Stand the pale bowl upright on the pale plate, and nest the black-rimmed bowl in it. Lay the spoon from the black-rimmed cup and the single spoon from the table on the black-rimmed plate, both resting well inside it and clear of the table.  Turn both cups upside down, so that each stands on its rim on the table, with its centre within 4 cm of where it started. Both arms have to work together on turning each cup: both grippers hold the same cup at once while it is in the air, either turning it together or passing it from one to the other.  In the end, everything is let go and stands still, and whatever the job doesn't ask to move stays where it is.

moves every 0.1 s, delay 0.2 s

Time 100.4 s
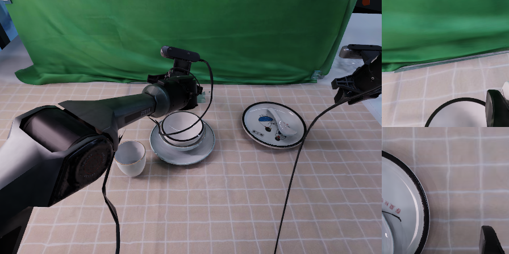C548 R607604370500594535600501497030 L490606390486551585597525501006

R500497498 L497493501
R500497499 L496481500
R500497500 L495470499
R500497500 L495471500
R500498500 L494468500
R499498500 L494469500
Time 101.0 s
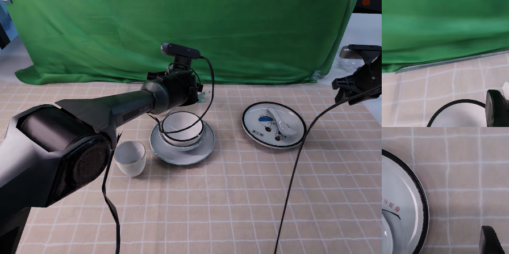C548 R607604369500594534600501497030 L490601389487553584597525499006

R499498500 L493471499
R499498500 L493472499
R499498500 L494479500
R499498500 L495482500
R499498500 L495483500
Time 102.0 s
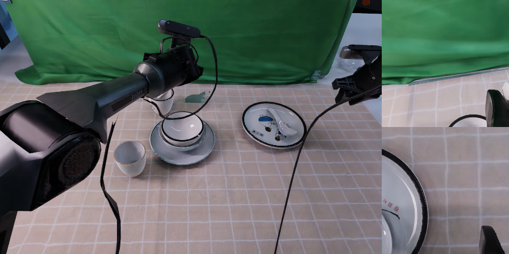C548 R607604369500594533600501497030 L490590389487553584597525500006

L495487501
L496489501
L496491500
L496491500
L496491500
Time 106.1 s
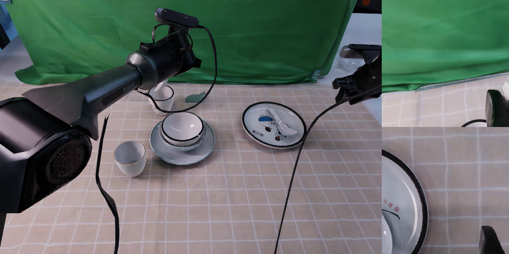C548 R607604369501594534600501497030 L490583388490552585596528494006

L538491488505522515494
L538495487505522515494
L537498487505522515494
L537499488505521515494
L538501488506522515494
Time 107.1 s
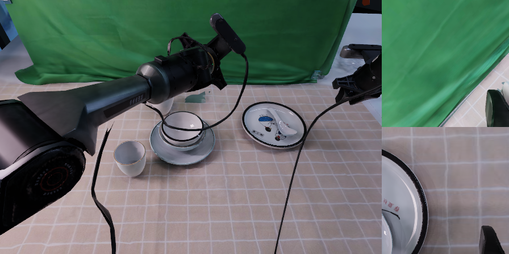C548 R607604369501594534600501497030 L515581380522545587564561453006

L538512486504522515494
L539516486504521514494
L540518486504521514494
L540518486504522514494
L540518486504522513494
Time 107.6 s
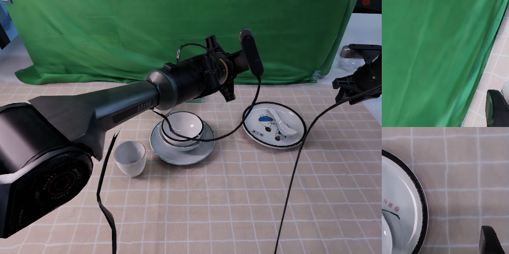C548 R607604369501594534600501497030 L529584374539545580531576442006

L540519486504522513494
L540520486504521513494
L540522485504521513494
L539524484504522514494
L538527484503521515494
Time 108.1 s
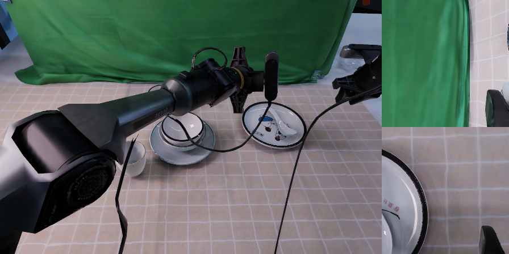C548 R607604369501594534600501497030 L542590370551549570501581442006

L538532484503521515494
L537535483502521515494
L535540483502520514494
L532543483502519513494
L524536486501514509494
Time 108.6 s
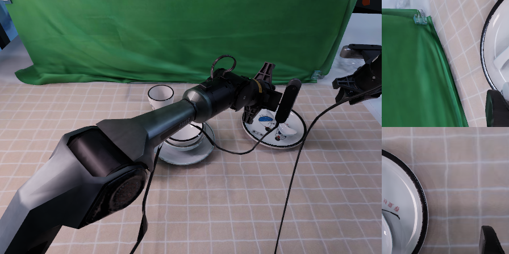C548 R607604369501594534600501497030 L557601365560557556467582453006

L518534488500510507494
L514531491499507505494
L512529492499506504494
L510524492499505503494
L508522492499503502494
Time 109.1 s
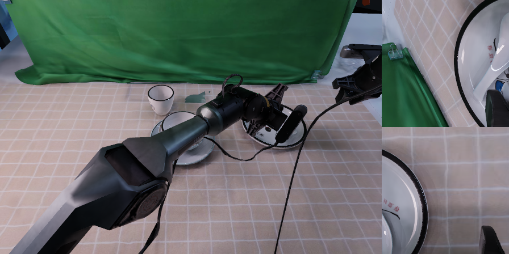C548 R607604369501594534600501497030 L562612363562561549454579460006

L507519493
L506517494
L506517495
L506518495
L505515495
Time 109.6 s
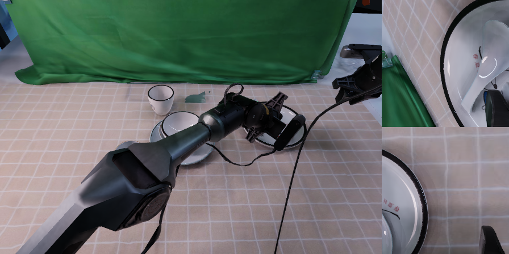C548 R607604369501594534600501497030 L563618362562563548451578462006

L505514495
L505515495
L505514495
L505513495
L505511495
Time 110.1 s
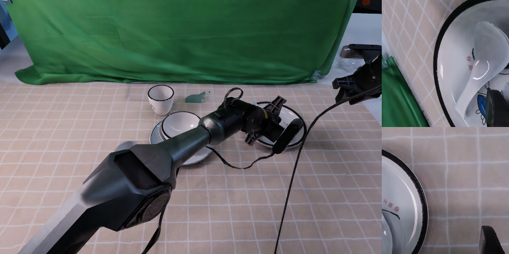C548 R607604369501594534600501497030 L563621362562562548451578462006

L505509495
L505507495
L505506495
L505505495
L505505495
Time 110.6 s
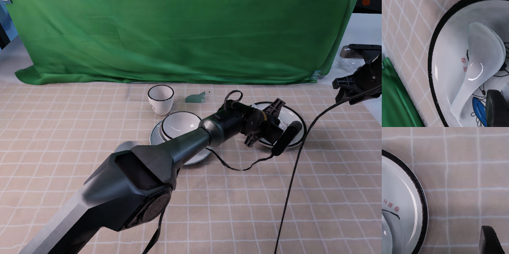C548 R607604369501594534600501497030 L563623362562563548450578461006

L505505495
L505506495
L504505495
L503504497
L502503498
L501503499
L501503499
L501503498
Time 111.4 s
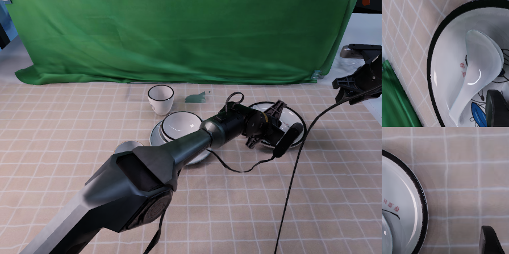C548 R607604369501594534600501497030 L564623361562563547450578461006

L501503498
L501503499
L501503498
L501503498
L501503498
L501503498
L501503498
L501503498
L501503499
L501502499
L500502499
L500502499
L500502499
L500502499499500500514
L500502499499501500514
L500503499499501500511
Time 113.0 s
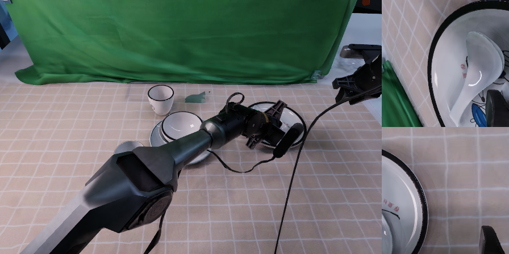C548 R607604369501594534600501497030 L564623361562562547451578462008

L499502500
L498502501
L498502501
L498500496
L498498492
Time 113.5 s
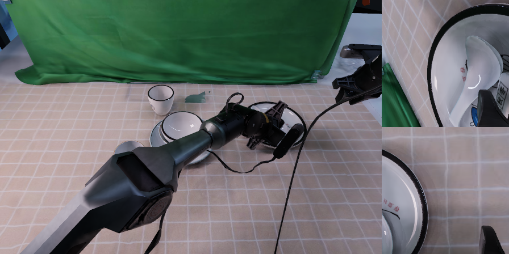C548 R607604369501594534600501497030 L565624361563562546451578462019

L499489482
L501476475500499498500
L495464477498497495500
L489456482496495493500
L489465492498496494500
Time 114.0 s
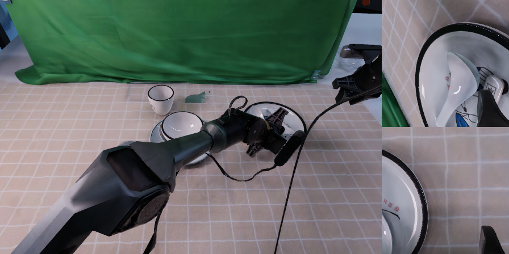C548 R607604369501594534600501497030 L564624354562565544450576459019

L483466501495494492500
L477467506492493491500
L475468507491493491500
L469465512489492489500
L466466511488492488500
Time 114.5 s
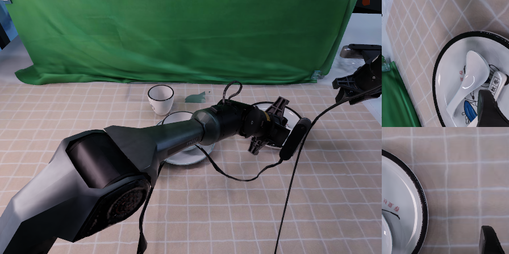C548 R607604369501594534600501497030 L559609350566561544462577449019

L471473507489493490500
L469474507488493490500
L467474507487492489500
L473478504489494491500
R493500501501498501500 L471476506488493490500
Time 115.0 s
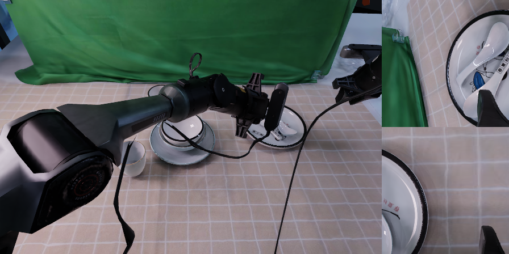C548 R607604369501594534600501497030 L547598354570558542480572433019

R486500501502497501500 L467475507487493488500
R487501501502497501500 L473480504489495490500
R475503502503495502540 L473480505489494490500
R464504503505493503540 L472480505489494490500
R461504504505493503540 L474481503489494490500
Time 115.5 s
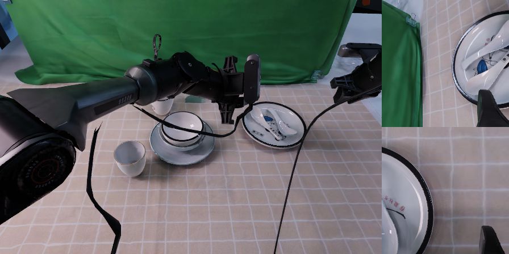C548 R605603369500594535600500499037 L537591357573554542497564423019

R457503505506492503536 L475480503489494490500
R456503505507492503523 L474481504489494490500
R454503504507491504508 L474481503488494489500
R465503503506493503500 L480485501491496492500
R465502503505494503500 L480485501491496492500
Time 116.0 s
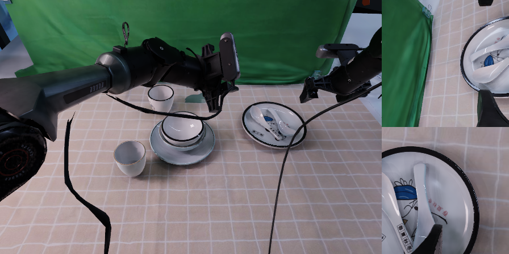C548 R589604370494591541600503509098 L527584360575551543512552416019

R462502504506493503500 L478485502490495491500
R457502504507492503500 L476483502489495489500
R465503503505494503500 L480485502491496491500
R464502503505494503500 L479485502491496492500
R461502503506493503500 L478485501490495491500
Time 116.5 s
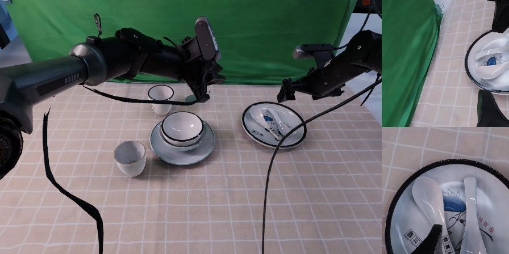C548 R574604372486587547598505520098 L519579362577547543525540412019

R457502503507492503500 L476484501489495490500
R465503502505494503500 L480486501491496492500
R464502502505494503500 L479486502491496491500
R462502503506493503500 L478485501491496491500
R458503503506492503500 L476483501490495489500
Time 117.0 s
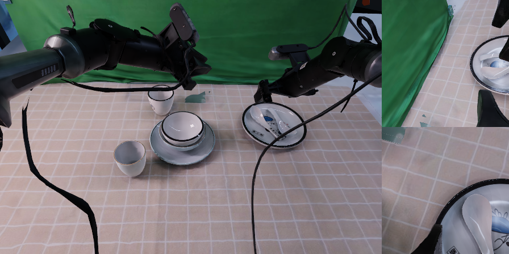C548 R558604373478583552595506530098 L511575365578544544536526410019

R466504502505494502500 L481486500492496492500
R465506502504494503500 L480486501491496491500
R463509502504493503500 L479486501490496491500
R457510503505492503500 L476485501489495489500
R466510503504494502500 L480486501492496492500
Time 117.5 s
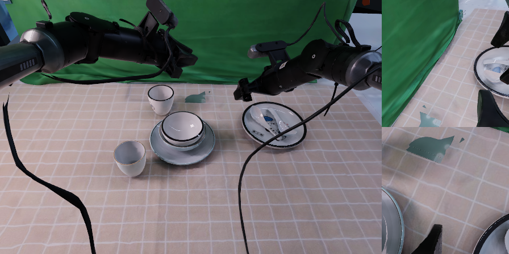C548 R542602374470577556591506541098 L502571367580540545546509412019

R465508503504494502500 L480485501493496491500
R463506505505494503500 L479485501492496491500
R457505506506493503500 L477484501490495489500
R466505505505494502500 L481486500492496492500
R465505504505494502500 L480486500492496492500
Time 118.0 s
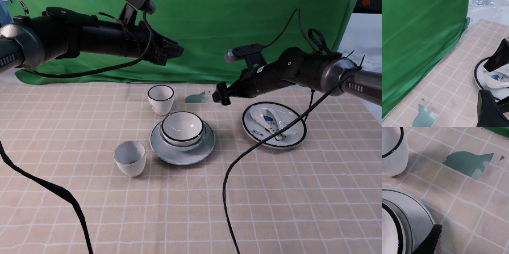C548 R529603375462573557587506549098 L495568369580537548553495415019

R462505505506494503500 L479485501492496491500
R457505506506493503500 L477483501491496489500
R466505505505494502500 L481484501494497491500
R465505504505494502500 L480484501493496491500
R463505505505494503500 L479485501492496491500
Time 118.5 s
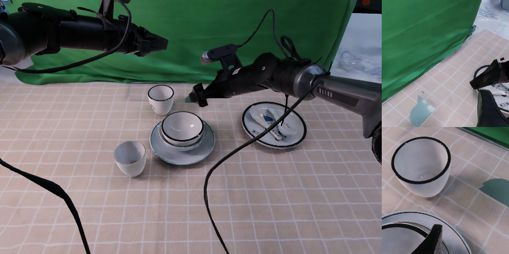C548 R511603376453566558580504560098 L485565371580533550559476423019

R458505506506493503500 L476484502491495490500
R468506503504495502500 L481485500494497492500
R467506503505495502500 L477486502492495490500
R464505504505494502500 L471486503489494488500
R472505505504496502500 L477487502491495489500
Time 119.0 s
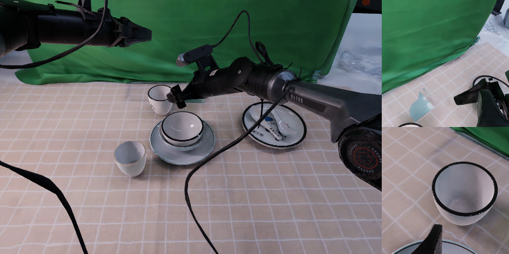C548 R498603377446561558575502567098 L478562373579531553561463430019

R483506502502498501500 L473490503490494489500
R494507501 L474493504490494489500
R499506503 L477495503490495489500
R500505503 L478498503491496490500
R501506503 L481502502492497492500
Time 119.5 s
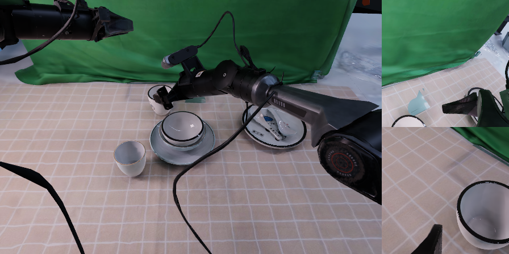C548 R490603377442558558571500570098 L466559375577527558562444445019

R501506503 L484503502493498493500
R501506503 L487503501495498494500
R501506503 L488502501496499495500
R501506503 L492501500497500496500
R501506502 L493503499497500496500
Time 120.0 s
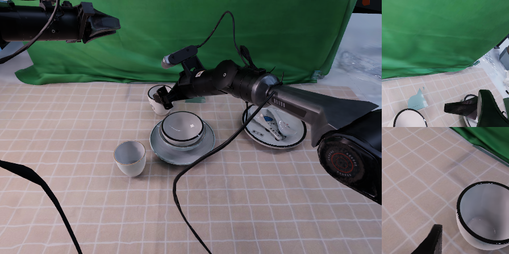C548 R490603377442558558571500570098 L460560377575525560559434454019

R500504502 L493504499497500496500
R500502501 L492505499496500496500
L492506499496500497500
L495505499497500498500
L497503498
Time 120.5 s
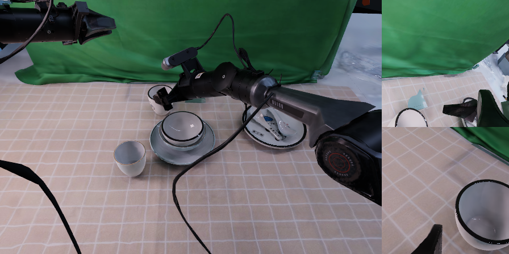C548 R490604377443558558571500570098 L458561378575525561558431457019

L498502498
L498502498
L498502498
L498502498
L498502498
L498502498
L498502498
L498501498
L499501498
hold
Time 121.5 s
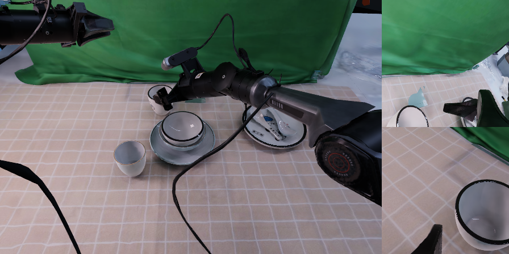C548 R490604378443558558571500570098 L457561377575525561557429458019

hold
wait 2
R498504502
R496507504
R493514508
R490520512
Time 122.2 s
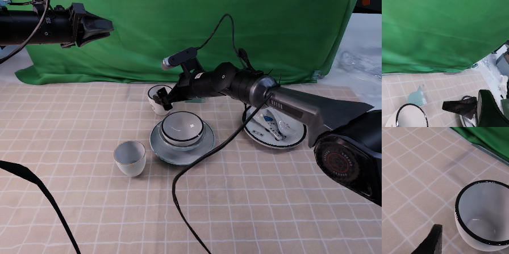C548 R489605378443558558571500570098 L457562377576525561557429458019

R487523514
R485524514
R485521511
R486519508
R489515505
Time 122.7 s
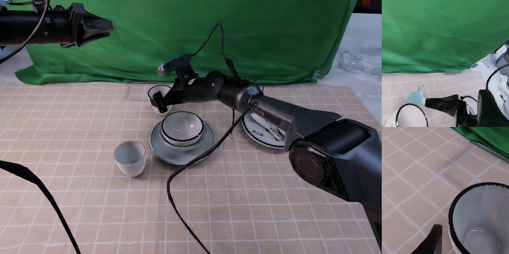C548 R485614385443557560572500569098 L457561377576525561557429458019

R491512504
R494508501499499500460
R496504498499499500460
R498502497499499499460
R499502497499499499460
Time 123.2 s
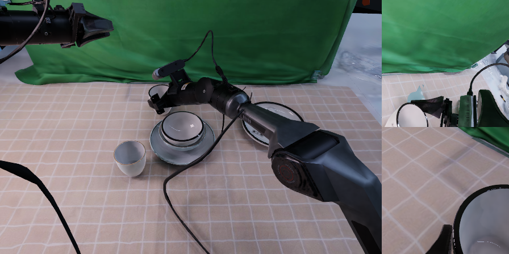C548 R482618387443557559572501569076 L457561377576525561557429458019

R498502497499499499460
R498502497499499499460
R498497497
R499493497
R499482497
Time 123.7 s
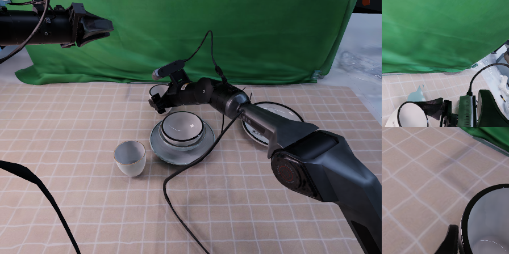C548 R482618387443557559572501569076 L457561377576525561557429458019

R499471497
R501464499498501503490 L506504499500502500500
R503459502497502507490 L511508497500503500500
R506461504495505511490 L522516495500505500540
R508465506493506513490 L532521492501507500540
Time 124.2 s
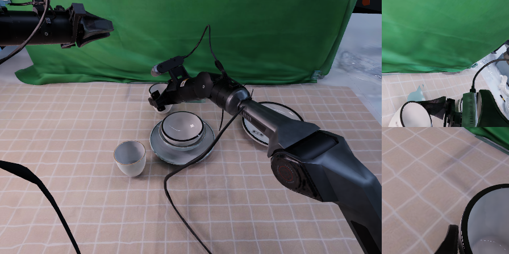C548 R482614386443560556572504569076 L457562377576525560556429458019

R510471507494506513490 L533519493501507500540
R512474508492507515490 L534520493501507500540
R512478509489508517490 L534521494501507501533
R509479506492506513490 L525515496501505501516
R509479506490507514490 L518511498501503501500
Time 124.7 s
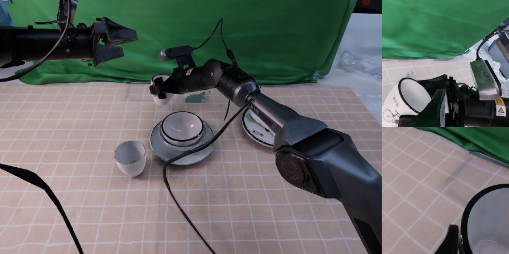C548 R485608388439557554576523561076 L469571373582524552551428453094

R509482505488507515490 L511507499
R510482505486508518490 L508504500
R511483506484509519490 L505503501
R511483505484509519490 L503501501
R511483503483509519490 L503500501
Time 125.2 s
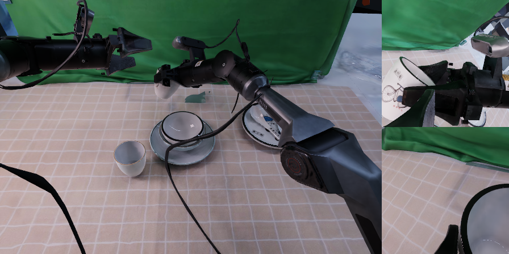C548 R488604391434553552575548546076 L474574372583524549550428451097

R510483502483508519490 L503501501
R508483501483508519490 L503500501
R508482500483508519490 L502500501
R507482500483507519490 L503500501
R506482498482507519490 L503500501
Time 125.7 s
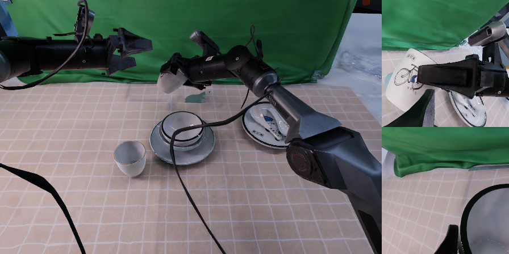C548 R491601392429550550566571524076 L474574372583524550550428452097

R506480498482507519490 L503500501
R505480497482507518490 L503500501
R505480497481507518490 L503500501
R504479496481506518490 L502500501
R504478495481506518490
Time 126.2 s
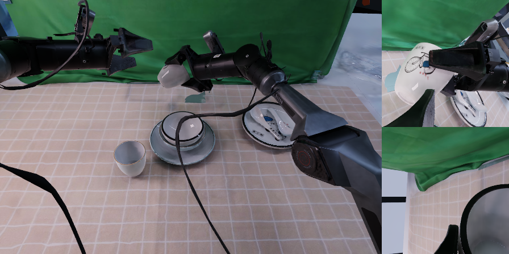C548 R493599392423545546548588494076 L474574372583525550550428452097

R503477493482506518490
R502477492482506517490
R502476491482506517490
R502475492482506518490
R502475491481506518490
